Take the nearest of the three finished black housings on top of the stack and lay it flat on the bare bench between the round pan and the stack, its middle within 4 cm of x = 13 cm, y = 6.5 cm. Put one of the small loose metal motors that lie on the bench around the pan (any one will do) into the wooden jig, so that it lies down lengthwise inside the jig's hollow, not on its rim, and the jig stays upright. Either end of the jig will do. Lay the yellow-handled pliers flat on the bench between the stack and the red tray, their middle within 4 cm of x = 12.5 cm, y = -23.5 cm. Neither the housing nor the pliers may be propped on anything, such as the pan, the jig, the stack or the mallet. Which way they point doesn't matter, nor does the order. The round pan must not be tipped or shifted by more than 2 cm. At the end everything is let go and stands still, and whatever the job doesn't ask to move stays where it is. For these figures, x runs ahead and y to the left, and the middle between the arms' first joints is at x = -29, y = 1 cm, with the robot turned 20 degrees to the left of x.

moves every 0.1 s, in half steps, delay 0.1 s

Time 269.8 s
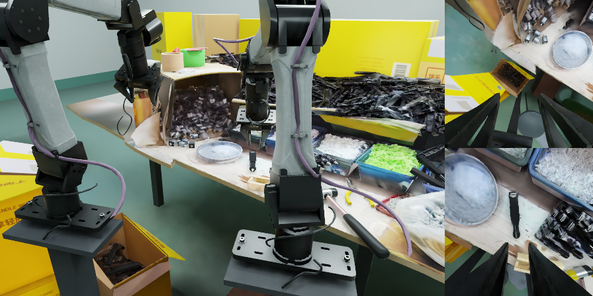C523 R526582456505596527598500482030 L449560463497594535598509484060

R530418471506510498500 L530552526503484508490
R540412461506512498500 L541566528501484510495
R535426471506510498500 L530552521501488508500
R541432465506510498500 L528552520501486508491
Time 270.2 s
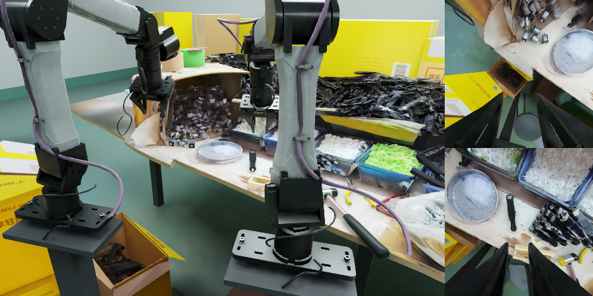C523 R530572452507595529597500477030 L455569466493594533599512489051

R547442459506510498500 L529552524501484508491
R559438448506512498500 L540566524499484509495
R545450457506508498500 L530550521501488508500
R543458452503504497500 L534540531504488507491
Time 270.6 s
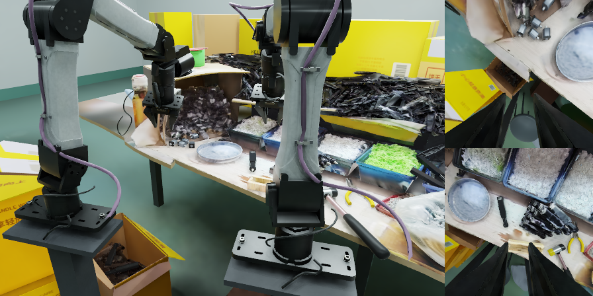C523 R538565447509594532595501470030 L460580468487595528599515493042

R547468446501504497500 L539534540506486506491
R562466434501506497500 L547548545503484508495
R566458433504506499500 L543552545501486508495
R560456435506504498500 L534546543501488508495
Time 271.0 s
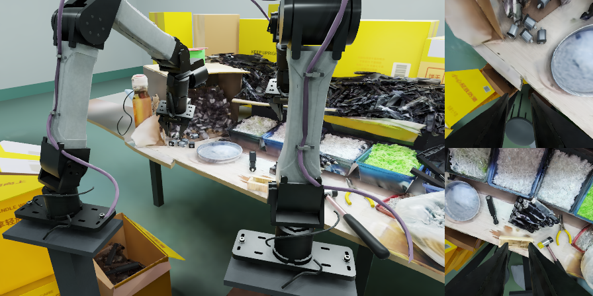C523 R548561440513594532593499464030 L467588473484595527598518498032

R555460437504502501500 L526532546503490508500
R552464436504500501500 L523522549504492507500
R552464436503500501500 L521520550503494508500
R550464436503498501500 L516520547500496506500
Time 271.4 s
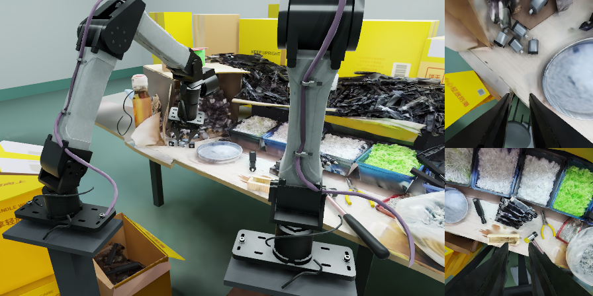C523 R559555430517593534591499458030 L473593481483594528598518501029

R547464440505498503500 L510518547500498506500
R540464444505496503500 L502516542499498509500
R533466453507496502500 L498514537497498510500
R523468463507494502500 L492512532497498510500
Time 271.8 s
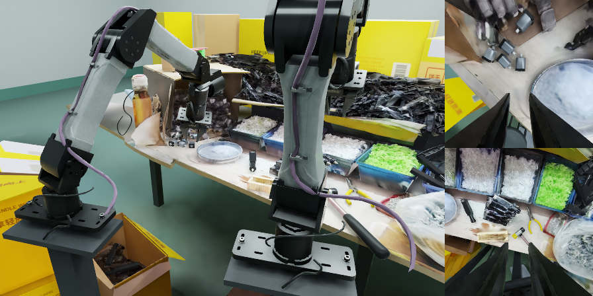C523 R569552421519592533588499453030 L478595489484594529599516502029

R509470478507492502500 L486510520495498510500
R497474491506490500500 L485510518495500510500
R489474499506490500500 L487510519495500510500
R490474501508492499500 L491512522497500510500
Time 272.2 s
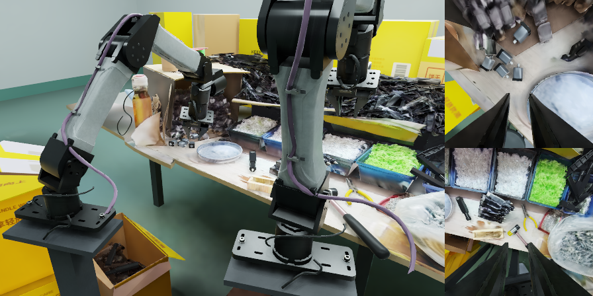C523 R572552418518593533588499453030 L478595492483594529599517502029

R491472503508494499500 L489514518495500510500
R491472503508494499500 L486514515495500510500
R494476502508496499500 L486512515495500510500
R494486502504496501500 L486512515495500510500
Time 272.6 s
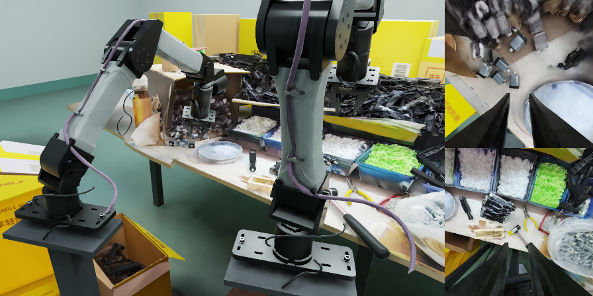C523 R571550418518592535589500455030 L480596496483594529599517502029

R498498501 L486512515496500508500
L484512508496500508500
L484512501494500508500
L485512499494500508500
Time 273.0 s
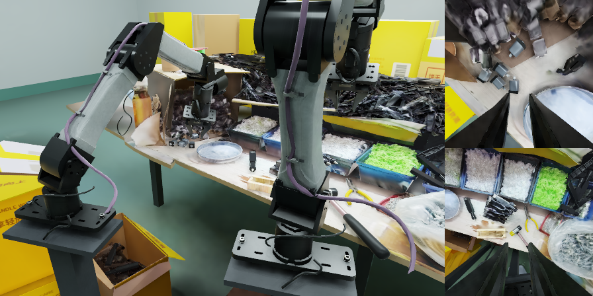C523 R570548418517591537590501456030 L480596498483594529599517502029

L485512499496500508500
L485512499496500508500
L485512499496498508500
L487512498496498508500
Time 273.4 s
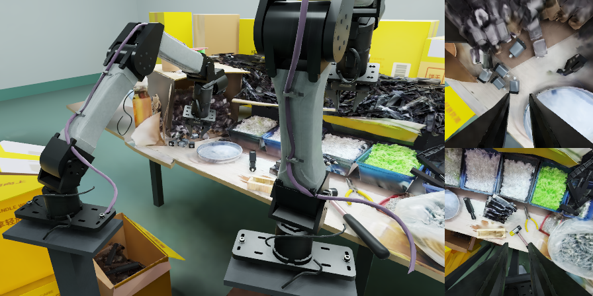C523 R570548418517591537590501456030 L479596498483594529598517502029

L489508499498498507500
L494500500
L497494503
L501492504
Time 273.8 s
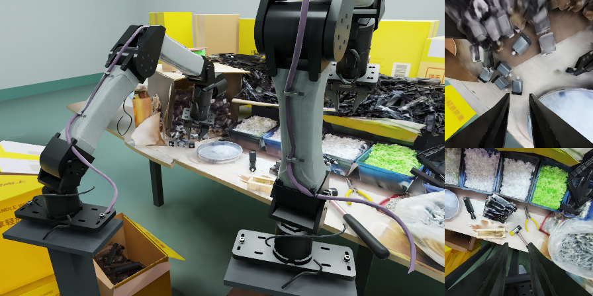C523 R570549418517592536590501456030 L478598498479594527598521502029

L501494504
L503496501
hold
hold
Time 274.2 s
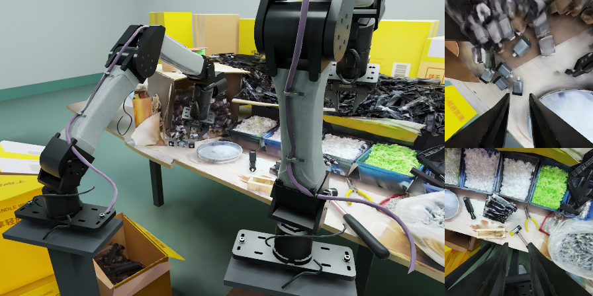C523 R570549418517592536590501456030 L478598498479594528598521502029

L495510504
L490518508
L489524510
L489530506
L494538500
L498542494
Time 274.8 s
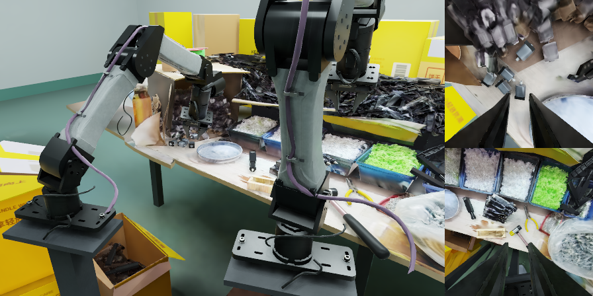C523 R570549418517592536590501456030 L476598500480594529598520503029

L497542492
L497540492
L500538494
L500532494
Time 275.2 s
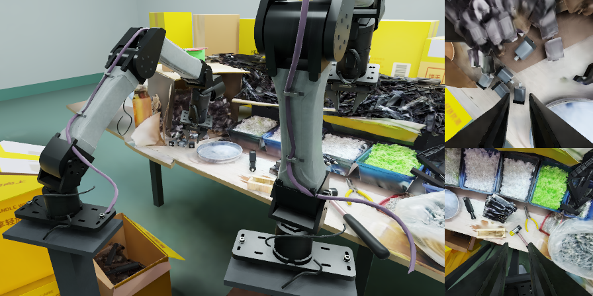C523 R570549418517592536590501456030 L476601500479594528598521503029

L500528494
L497524492
L497522492
L497522492
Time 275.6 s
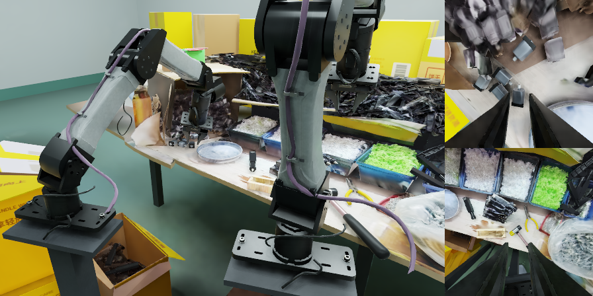C523 R570549418517592536590501456030 L476602500480594529598520503029

L497522491
L497518492
L501512496
L501508497
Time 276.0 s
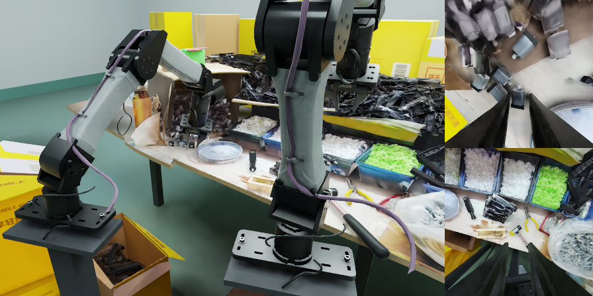C523 R571549418517592536590501456030 L476604500479594528598521503029

L501506497
L501506497
L501506496
L501506496
L501506496
L501502496
L501498496
L501498496497500499471
L501498496497500499471
L501498497497500499482
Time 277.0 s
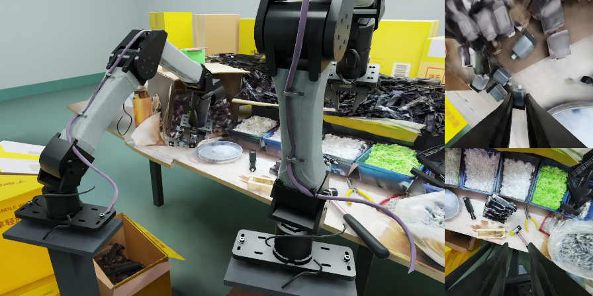C523 R571549418517592536590501456030 L476604500479594528598521502019

L501498497497500499482
L501498497497500499482
L499474490
L499448484
L495446468
L493444456
L491440455
L497438467505500496490
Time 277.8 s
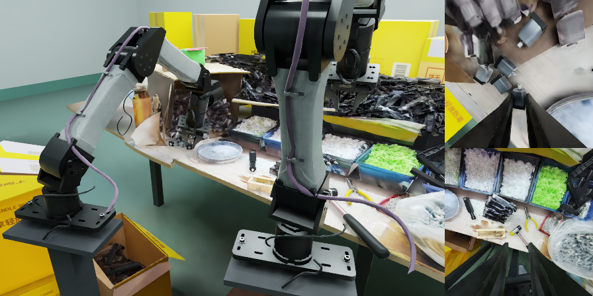C523 R571549418517592536590501456030 L473604495477594524597523502019

L507438478509500495490
L512438485512500492490
L513438489512498492490
L512438492514498491490
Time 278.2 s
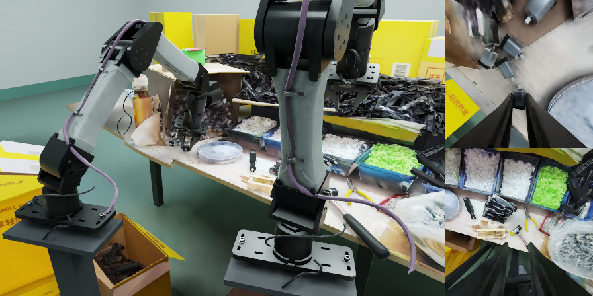C523 R571549418517592536590501456030 L471603489476595522597525500019

L513438495514498491490
L513438495514498491490
L516440503514498491490
L515444508514498491490
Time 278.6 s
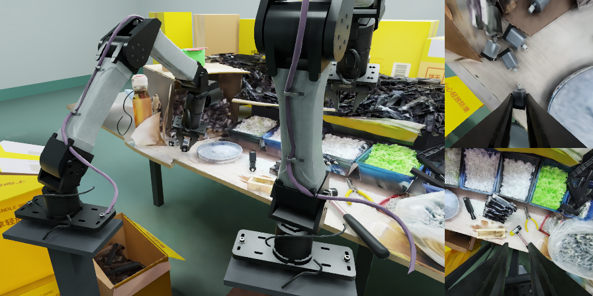C523 R571549418517592536590501456030 L471602486476595522597525500019

L516446509514498491490
L514446510514498491490
L514446510514498491490
L514446510514498491490
L514450510512498492490
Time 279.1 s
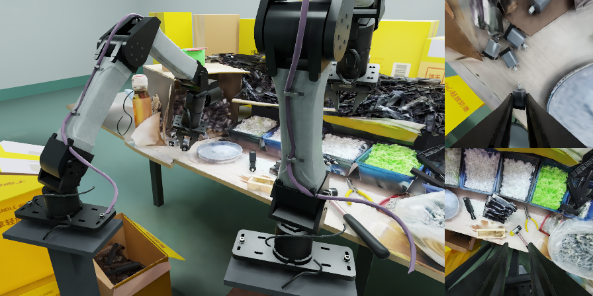C523 R571549418517592536590501456030 L471601486477595523597524501019

L511466507509500495490
L504486505
hold
L498504501
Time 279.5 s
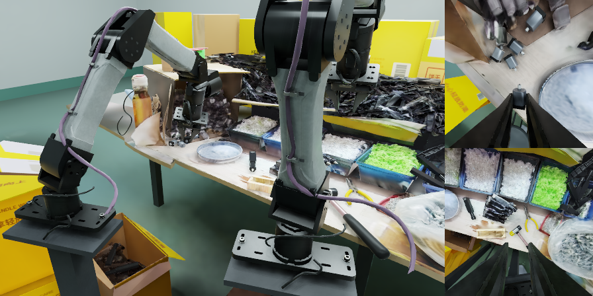C523 R571549418517592536590501456030 L473595487480594527598520502019

L498504501
L498504501
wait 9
L519498481498522501490
L538496462497544499490
L561492437495568497490
L577476423494584496490
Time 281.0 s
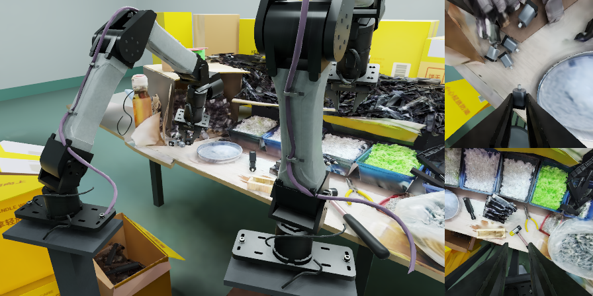C523 R571549418517592536590501456030 L475597484480594527597523491019

L589460425494592489490
L593456431495596487490
L589462427494596487490
L586470422492598490490
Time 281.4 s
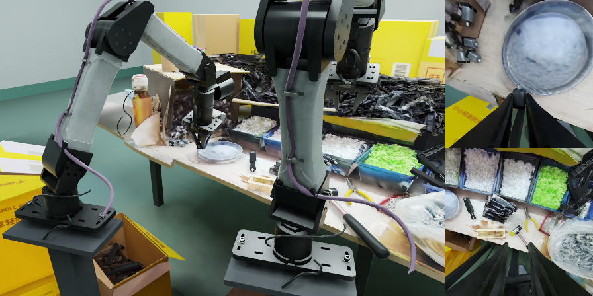C523 R571549418517592536590501456030 L487594472494596529584521450019

L586474416490598491490
L585474414490600491490
L586470412490600489490
L584468412490600489490
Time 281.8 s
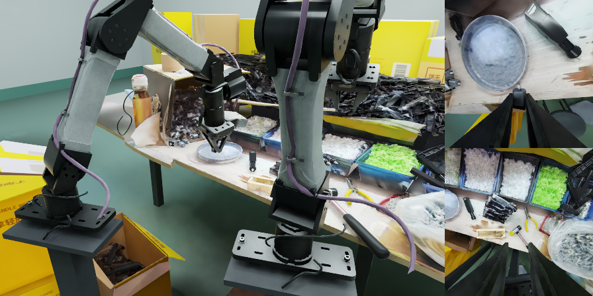C523 R571549418517592536590501456030 L499592460507597524552517416019

L585466410490600489490
L588460411487600487490
L590460410487600487490
L585468408486600490490
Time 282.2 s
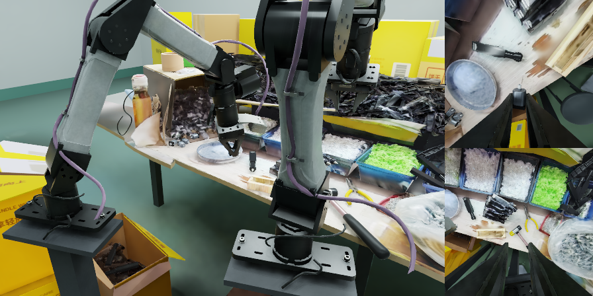C523 R571549418517592536590501456030 L512588448518597514507513401019

L570504409485584494490
L558532410483570499490
L538548426484544501490
L532548445487526500490
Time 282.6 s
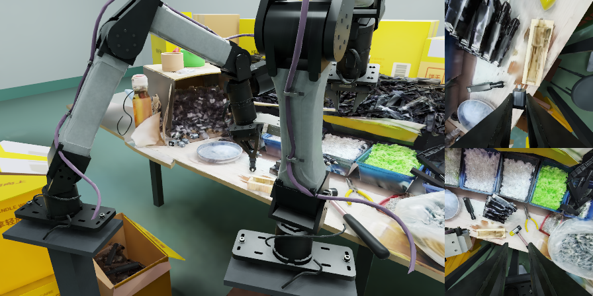C523 R571549418517592536590501456030 L524588436522597502466509406019

L522538465490514497490
L518534479492508494490
L512526485492504494490
L505524484490504495490
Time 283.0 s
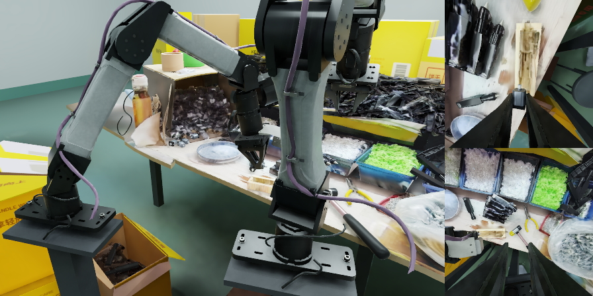C523 R571549418517592536590501456030 L526592434522598501463509408019

L502520482490504497490
L502518482490504497490
L502516482490504497490
L502516482489504498490
